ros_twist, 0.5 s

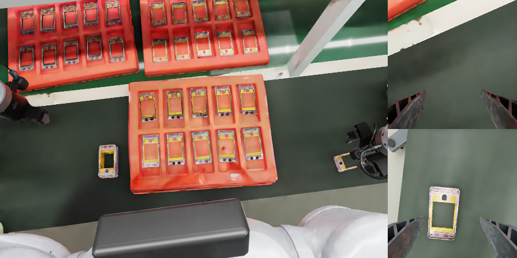R 161 -491 63, 1 0 -100, 98 20 1, 66. L 361 396 108, 0 0 -100, -38 -93 0, 65. Camera 88 -18 831, 26 -3 -97, -12 -99 0

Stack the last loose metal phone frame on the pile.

right_twist: {linear: {x: -0.013, y: -0.028, z: -0.024}, angular: {x: 0.00, y: 0.00, z: -0.06}}
right_gripper: {position: 0.067}
left_twist: {linear: {x: 0.000, y: 0.000, z: 0.000}, angular: {x: 0.00, y: 0.00, z: 0.00}}
left_gripper: {position: 0.066}
